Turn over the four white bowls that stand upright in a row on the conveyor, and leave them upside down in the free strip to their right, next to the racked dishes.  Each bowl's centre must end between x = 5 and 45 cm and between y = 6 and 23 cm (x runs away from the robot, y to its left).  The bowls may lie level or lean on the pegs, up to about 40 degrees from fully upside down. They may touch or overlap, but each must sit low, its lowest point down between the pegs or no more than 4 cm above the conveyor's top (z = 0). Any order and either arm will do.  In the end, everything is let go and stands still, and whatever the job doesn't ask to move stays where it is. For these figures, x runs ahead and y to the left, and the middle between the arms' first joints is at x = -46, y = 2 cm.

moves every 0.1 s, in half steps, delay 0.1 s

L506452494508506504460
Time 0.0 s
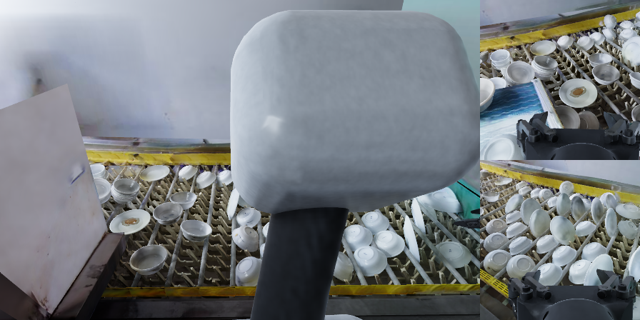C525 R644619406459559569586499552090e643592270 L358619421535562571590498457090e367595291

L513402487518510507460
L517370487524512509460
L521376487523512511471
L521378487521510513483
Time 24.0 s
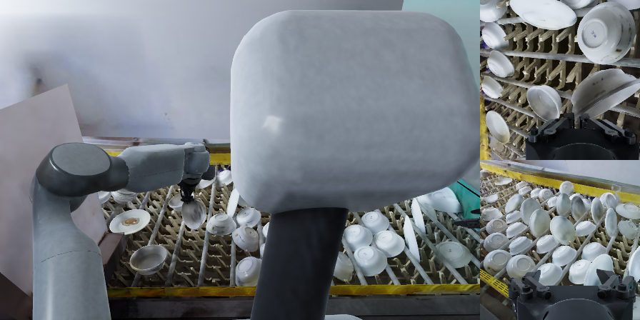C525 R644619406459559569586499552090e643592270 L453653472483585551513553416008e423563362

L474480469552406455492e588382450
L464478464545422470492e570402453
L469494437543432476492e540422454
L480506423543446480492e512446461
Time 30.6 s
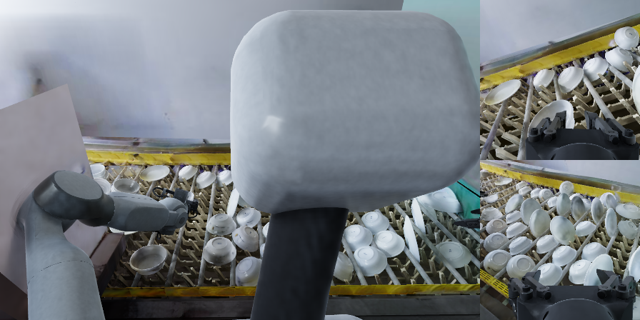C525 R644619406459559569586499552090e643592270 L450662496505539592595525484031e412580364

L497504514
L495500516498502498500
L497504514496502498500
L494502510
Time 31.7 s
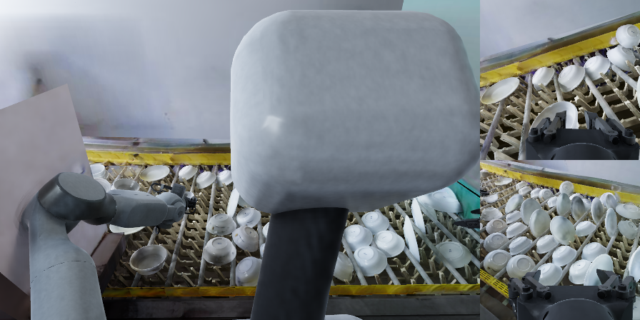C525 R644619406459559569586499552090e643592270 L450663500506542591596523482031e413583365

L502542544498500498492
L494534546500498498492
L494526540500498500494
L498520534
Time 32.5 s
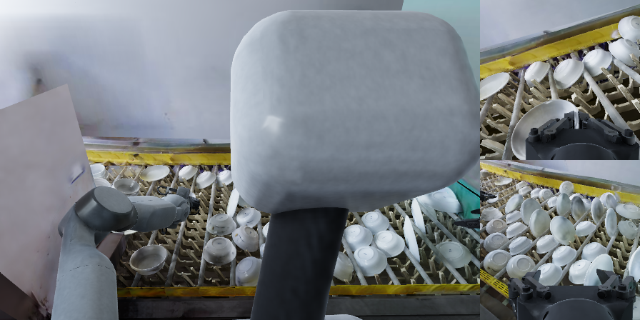C525 R644619406459559569586499552090e643592270 L451672511507542590596522482008e422594372

L498500500500500500492
L498500500500500500492
L498486498
L500474494
L500454494
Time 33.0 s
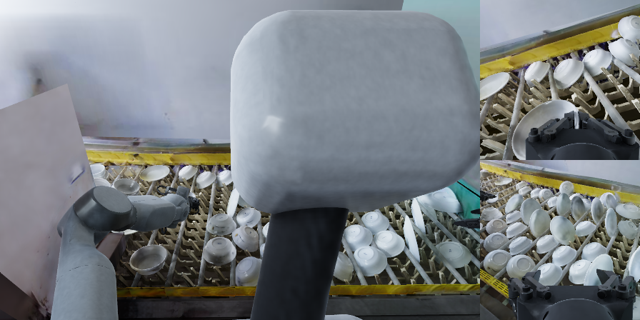C525 R644619406459559569586499552090e643592270 L451671511507543590596522482007e421592371

L500444494500500500494
L496456500502498500494
L498478502502498500494
hold
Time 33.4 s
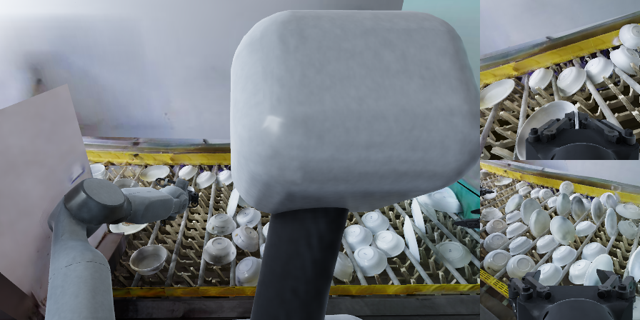C525 R644619406459559569586499552090e643592270 L451664510507543590596522482007e420588370

L500496500
L498494502
L498494502
L498494502
L498494502
L498494502
L498494502
L498494502
L500496502
hold
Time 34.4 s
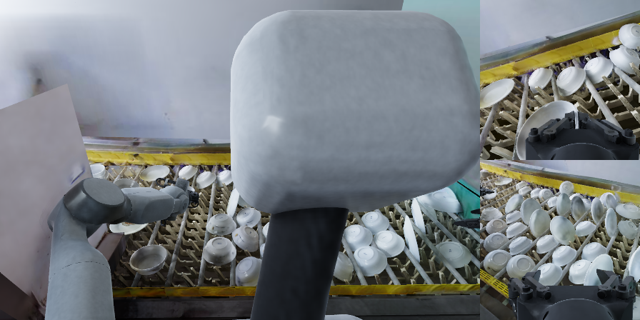C525 R644619406459559569586499552090e643592270 L451664510507543590596522482007e420586370

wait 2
L494482490488502509494
L487464481477504519494
L485452479475506521494
L487466477473506519494
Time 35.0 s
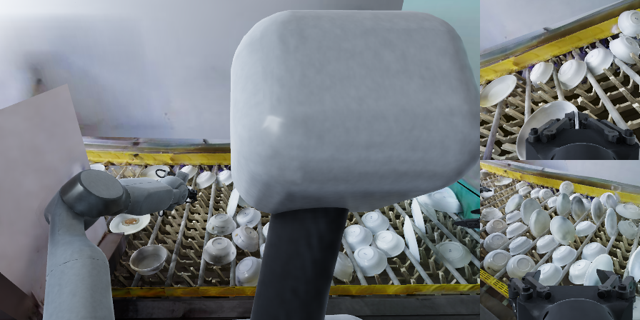C525 R644619406459559569586499552090e643592270 L449660507504553584594527478007e421581369

L479480475471506519494
L475476477471506519494
L473476479471506517494
L473476479471506515494
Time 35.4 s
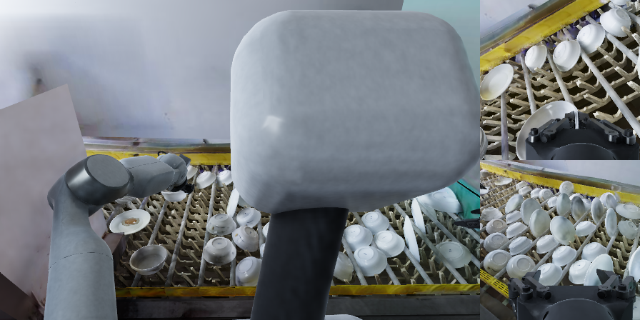C525 R644619406459559569586499552090e643592270 L445656500500574568587533464007e427572368

L480482491484538541494
L486488503497572566494
L492502498498584574494
L494506494495584572494
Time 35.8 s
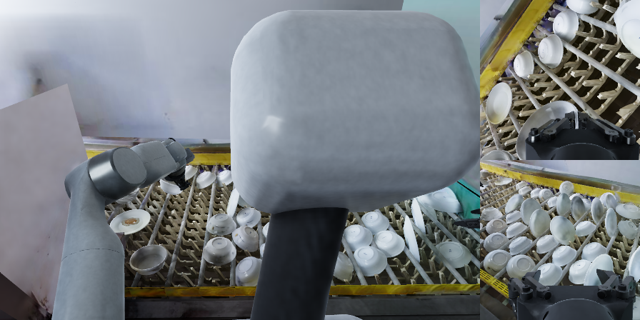C525 R644619406459559569586499552090e643592270 L443653500497577564545558432007e435568369

L492506494495582572494
L492504496498584574494e516488497
L494504494495584572494e506492498
L500504496495582568494
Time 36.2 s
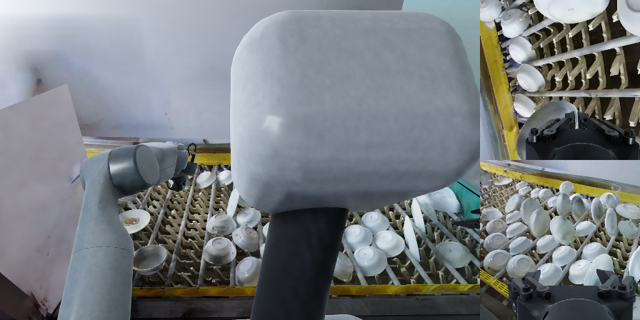C525 R644619406459559569586499552090e643592270 L443654500496577564474561425007e442565369

L496502498497584570494
L496504496497584572494e516490497
L490504494497582572494e506492496
L498504496497584570494
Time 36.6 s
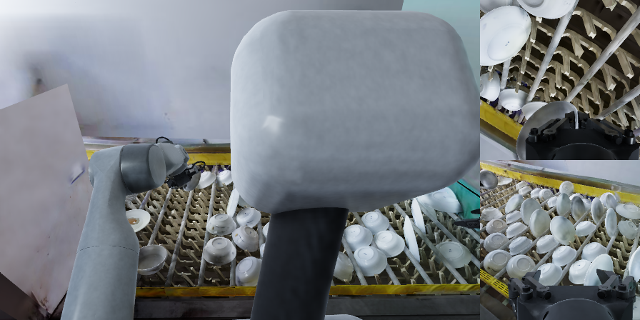C525 R644619406459559569586499552090e643592270 L443653500498576565407523470007e446563369

L496504496497584572494
L494504494495584572494e510496500
L489508515508548550494e488506503
L494510536523520527494
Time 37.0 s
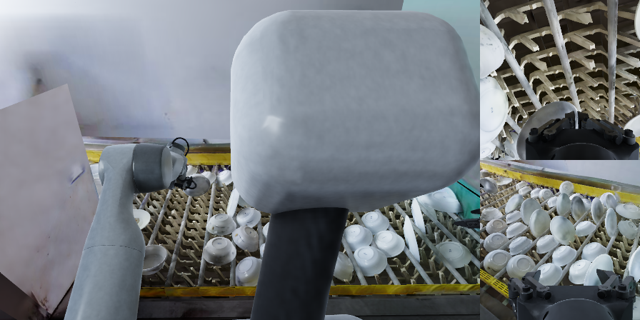C525 R644619406459559569586499552090e643592270 L442652502497573568405476521007e450563369

L502526536527510521494
L500532532525508523494
L498530534523506525494e487546519
L496528536523504525494e479554521
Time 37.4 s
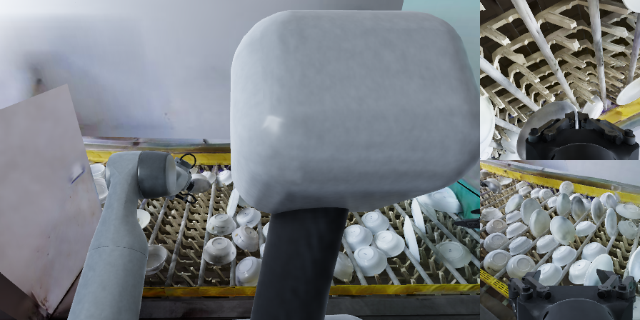C525 R644619406459559569586499552090e643592270 L442655509491559580411459521007e450568371

L500530538525504521494
L502530540525504523494
L499550528521502517494
L499560518517500511494e485584517
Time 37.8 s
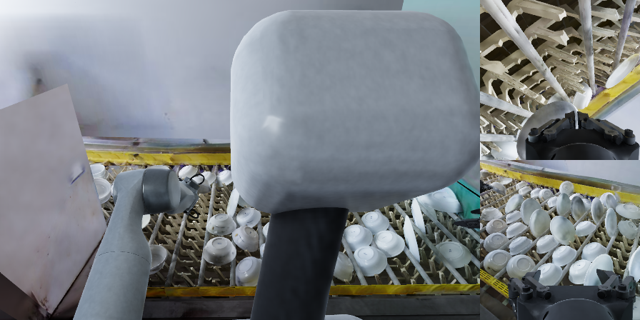C525 R644619406459559569586499552090e643592270 L442661516485543589420442514007e450581375

L496554510510498508494e473570511
L496544504508498500509
L498532504506500500500
L494530500
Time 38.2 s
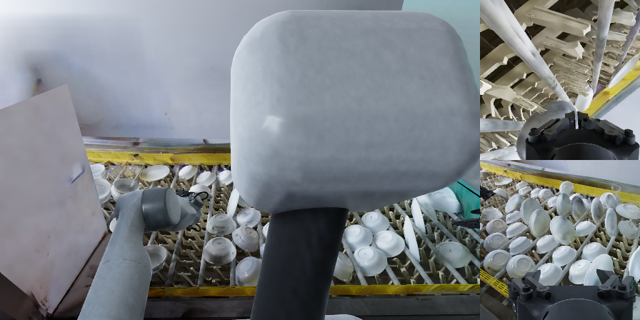C525 R644619406459559569586499552090e643592270 L443671518484535592422438510007e447593378

L496522500502500498514e478526501
L496526496500498498505e472524499
L496524494
L500516496498498494500
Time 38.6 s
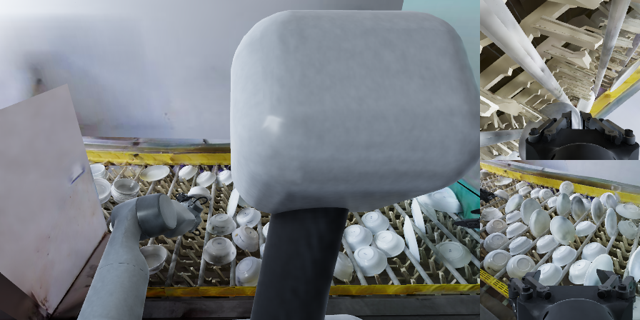C525 R644619406459559569586499552090e643592270 L442674518483534592422438509014e445598378

L500518494496498492500
L500522494496498492500
L500524494496498490500e476516497
L498526492493496488500e470518495
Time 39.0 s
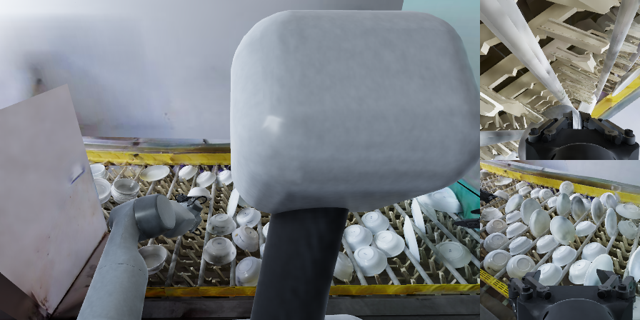C525 R644619406459559569586499552090e643592270 L442676518484537592419442509012e443599378

L498522494493494488500
L502512498498498494500
L498506498
L498508496
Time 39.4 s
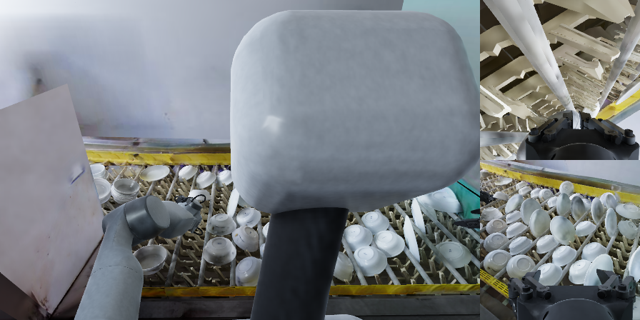C525 R644619406459559569586499552090e643592270 L442678518484540590415447508012e440601377

L498508496
L500508498
L500506498
L500506498
L500506496
L500506496
L500506498
L498504498
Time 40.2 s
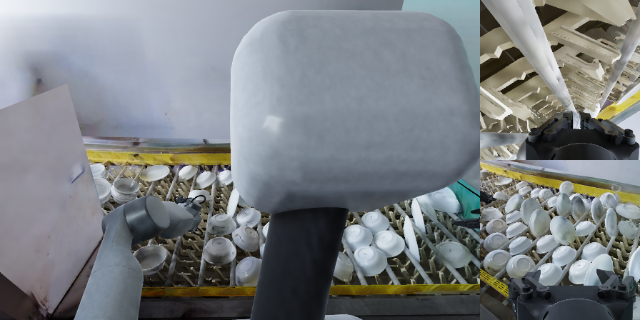C525 R644619406459559569586499552090e643592270 L442679517484540590415447508012e440600377

L498504498
L498504498
L498504498
L498504498
L500504498
L500504498
L500504498
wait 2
L501502484496500500500
L502498468
L504492456494500498500
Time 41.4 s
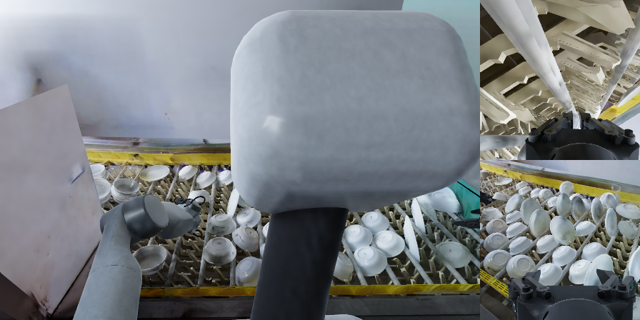C525 R644619406459559569586499552090e643592270 L441680515484541590415448509012e438599377

L508492450492500498500
L507488446492500498500e455450482
L509484441492502498500e449452478
L505480436484500497500
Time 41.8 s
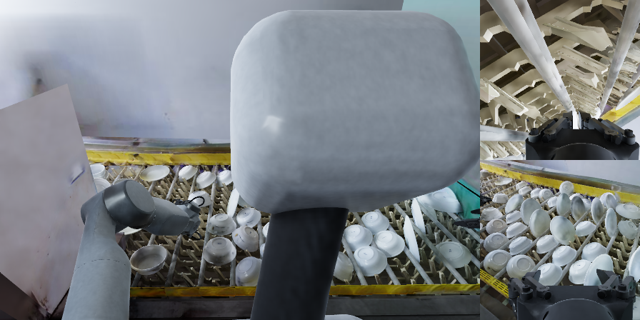C525 R644619406459559569586499552090e643592270 L441677504484546587415449511012e431587373

L505476432478502499500
L503472446482502499500
L501484440488498499519
L503492430492494498519
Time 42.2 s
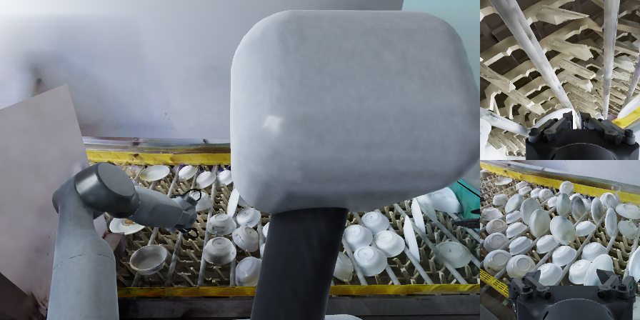C525 R644619406459559569586499552090e643592270 L441673493484555582415451517015e425576369

L502494422494492496514e465468472
L505496446496496496500e471480479
L505492446496496496500
L505486438498492496500
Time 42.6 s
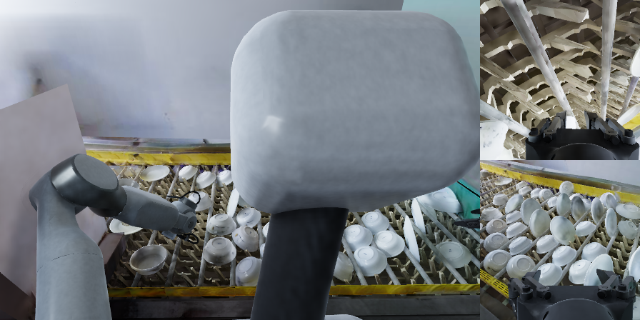C525 R644619406459559569586499552090e643592270 L441671479481559579413453514031e419570364

L507482428498490496500
L509490447498496496500
L507488448500496496500
L501486438502492498500
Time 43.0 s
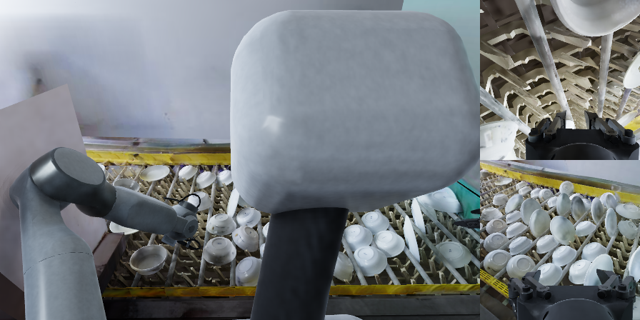C525 R644619406459559569586499552090e643592270 L441669469478559577411455510031e415566360

L506486426502490496500
L509492447500494496500
L507492448502496498500
L503488436504492498500
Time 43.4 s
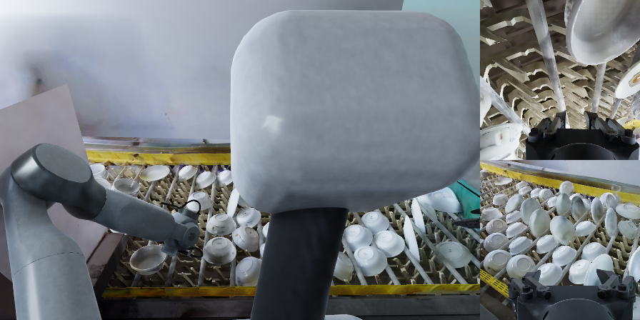C525 R644619406459559569586499552090e643592270 L441666457475558577410456504031e412562356

L506492424502490498500
L505494448502494498500
L507494448502496498500
L501490436504492498500
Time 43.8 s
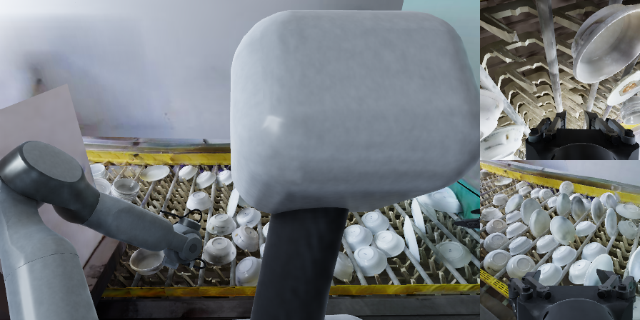C525 R644619406459559569586499552090e643592270 L442664445471557577410457497031e410560354

L505492428504492498500
L505494446504494498500e506486496
L506496456502496498500e510486498
L502496460502496500500
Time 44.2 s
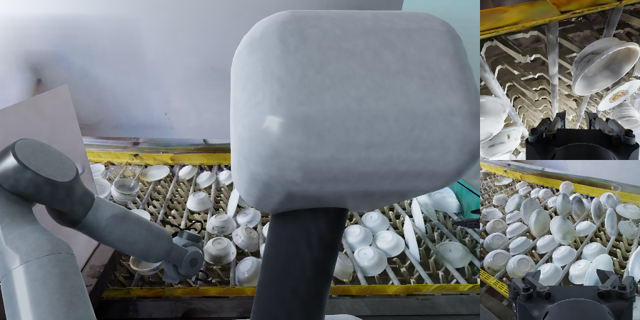C525 R644619406459559569586499552090e643592270 L442663432467554577409459490031e410559352

L502496462502496500500
L502498468502496500500
L503498474
L503498480e524480503
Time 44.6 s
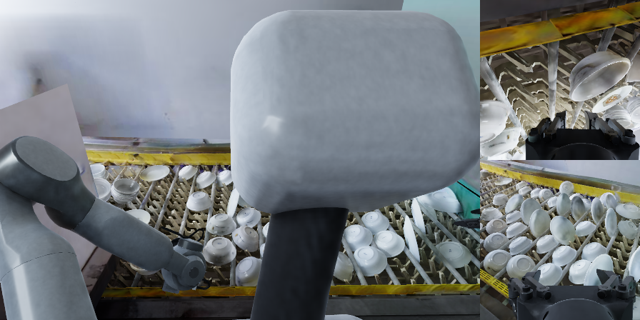C525 R644619406459559569586499552090e643592270 L442662426465553577410459487031e411557352

L501496484502498500500e530476503
L499494486
L499500484
L499498484500498502500
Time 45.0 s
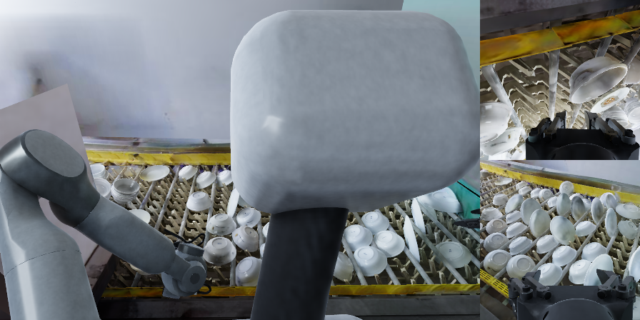C525 R644619406459559569586499552090e643592270 L442662423465553577410460486031e415554352

L500498490e524484503
L502500496e522486503
hold
hold
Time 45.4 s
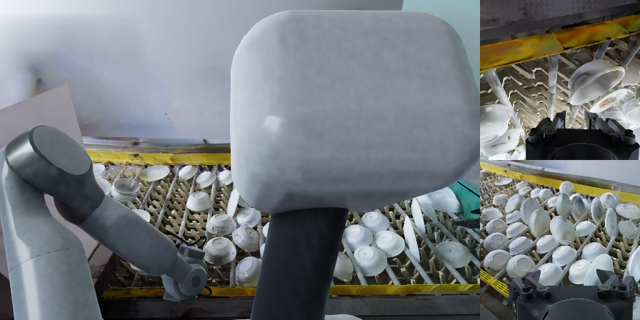C525 R644619406459559569586499552090e643592270 L442662422464552577410459485031e417553353

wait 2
L494520510
L489542523
L483550531500498502492
L482546533500498502492
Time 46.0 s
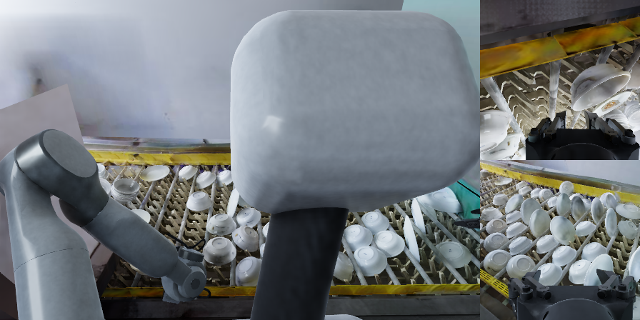C525 R644619406459559569586499552090e643592270 L440668425463552577410459485029e418557356

L485536529500500500494
L485528525
L491514516500500500476
L494504506500500500477
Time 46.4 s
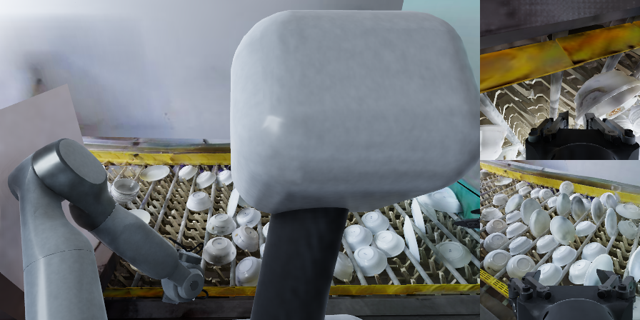C525 R644619406459559569586499552090e643592270 L438673429463552577410459485014e418561359

L498500502500500500486
L500502500500500500493
L500502500500500500493
L500502500500500500493
L500490498
L500476496
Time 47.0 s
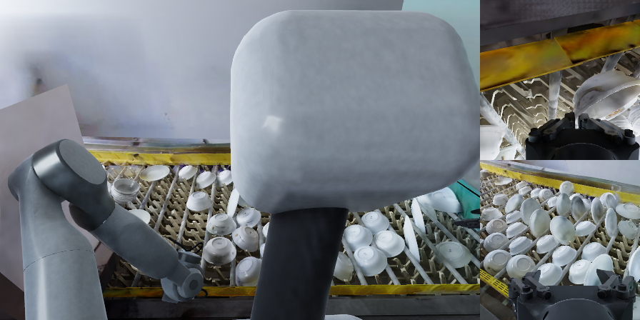C525 R644619406459559569586499552090e643592270 L438673429463552577410459485007e418560358

L500458494
L502446496
L502462498
L502484500
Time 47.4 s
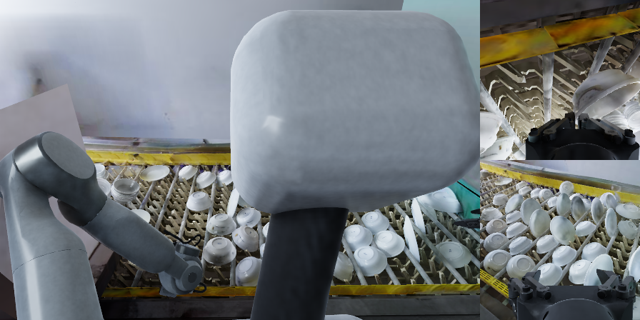C525 R644619406459559569586499552090e643592270 L438665428463552577410459485007e416556354

L502498500
hold
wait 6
L500474510493496488494
L503450518489492475494
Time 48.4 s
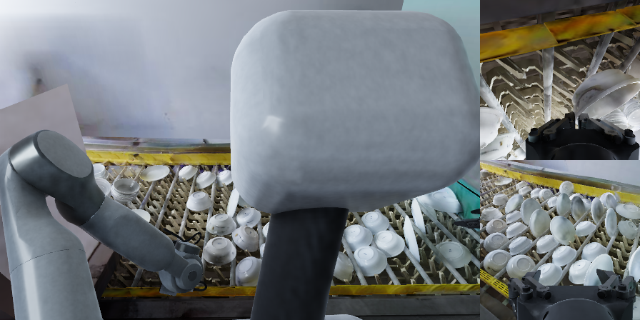C525 R644619406459559569586499552090e643592270 L438665428464556574409461486007e413554351

L508432536492490468494
L508442538490490468494
L508448540488490469494
L506448542488488469494
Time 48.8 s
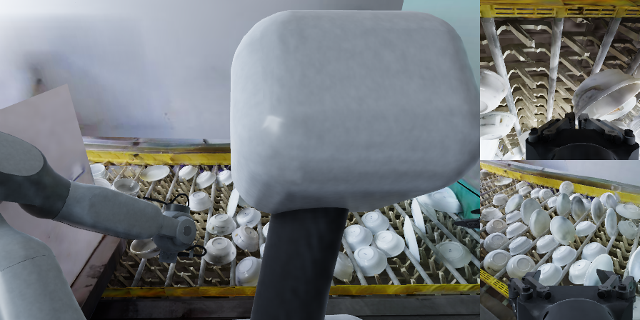C525 R644619406459559569586499552090e643592270 L440655433472569567404478482007e404551341

L506448544487486471494
L504448546485486473494
L502464534502454458494
L497482518519418443494
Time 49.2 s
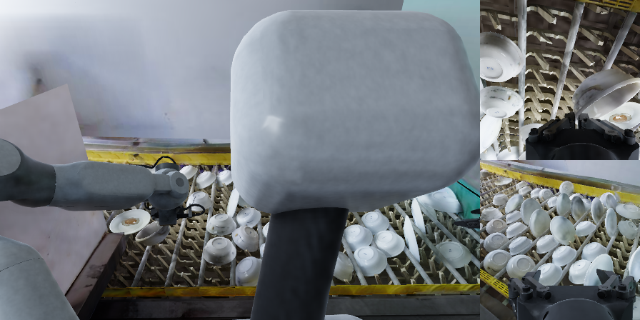C525 R644619406459559569586499552090e643592270 L441646440481580557405498470007e400552337

L500506500521410437494
L502506500519412437494
L502502502519412439494
L502500504521410439494
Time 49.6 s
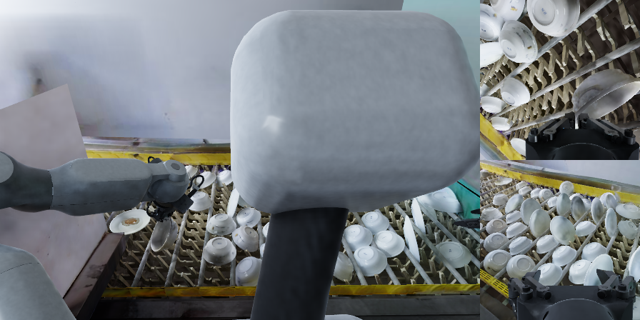C525 R644619406459559569586499552090e643592270 L440646440480581556461545420007e399555339

L502502502521410437494
L478488505525392437494e653340471
L456482510531368426494e633374470
L445476513532348418494e601408473
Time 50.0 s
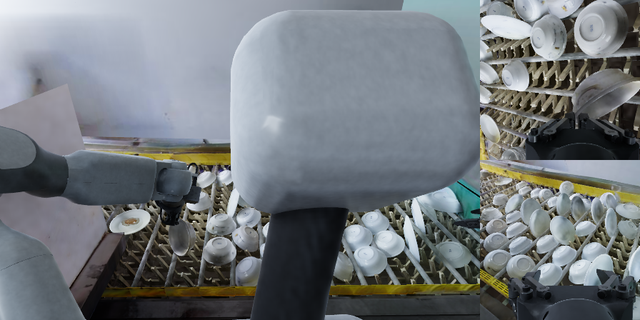C525 R644619406459559569586499552090e643592270 L448649439488584553500553416007e407547339

L439486523543368430494e579436484
L436498533551388445494e568456497
L437516531554412459494e553478511
L439530527553436473494e531504529
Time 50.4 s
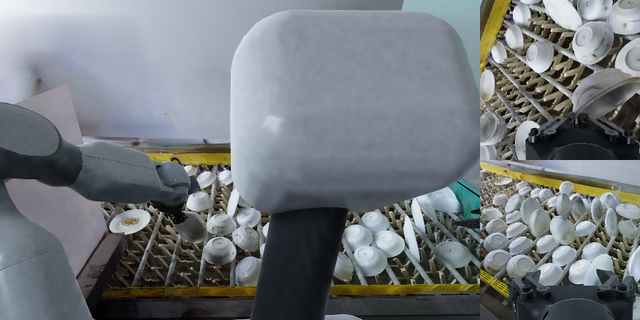C525 R644619406459559569586499552090e643592270 L448648444489577563553558438007e416540338

L455542518545462486494e506530542
L488554507532488492494
L505548516534496490494
L503548518533496488494
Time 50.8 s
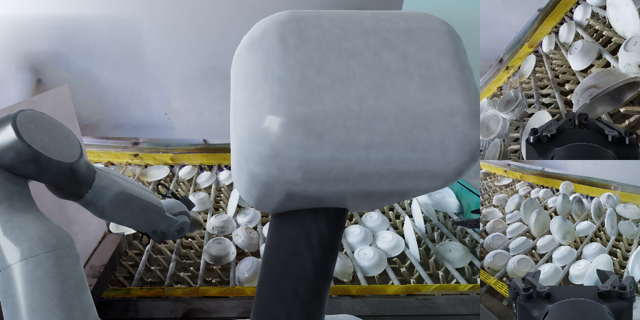C525 R644619406459559569586499552090e643592270 L442653451481554582572564474007e418545346

L500568510524498493494
L498578508518498497494
L496562506512498499494
L496552502506500502508
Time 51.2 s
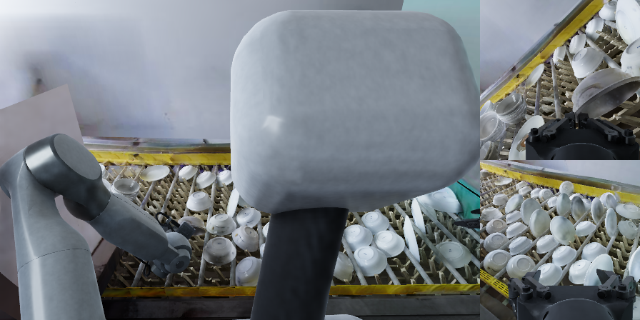C525 R644619406459559569586499552090e643592270 L443666453481539590576564488007e418559358

L498544502506500502500
L498534498
L498524496500500500509
L496522496
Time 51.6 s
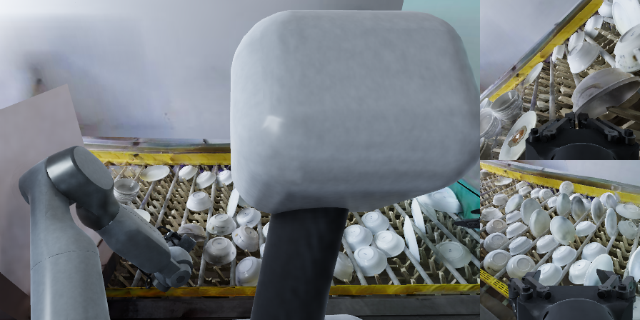C525 R644619406459559569586499552090e643592270 L443671454481536591576564490007e419565362

L496528492496498496514
L495532488494498492500e480520501
L496526490496496490500e476518497
L496522494496496490494
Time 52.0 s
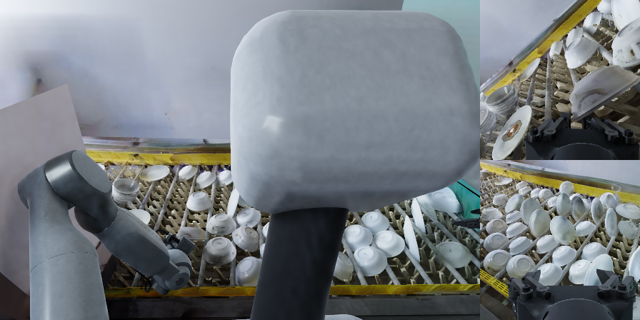C525 R644619406459559569586499552090e643592270 L442676453482539590579561490020e417568362

L498518496496496490492
L496516496495494488494
L498518494493494486500
L498518494493494486500
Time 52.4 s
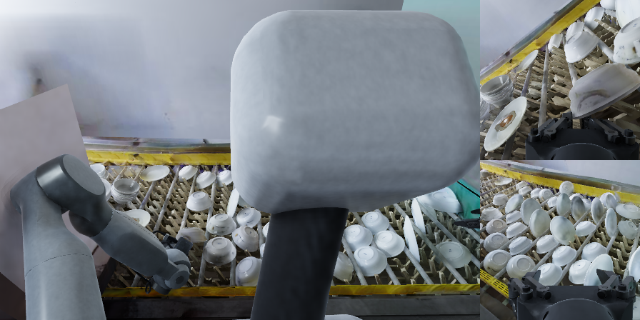C525 R644619406459559569586499552090e643592270 L442678453482543589583555491013e414569361

L498510496498496494500
L498506496
L500506496
L500504496
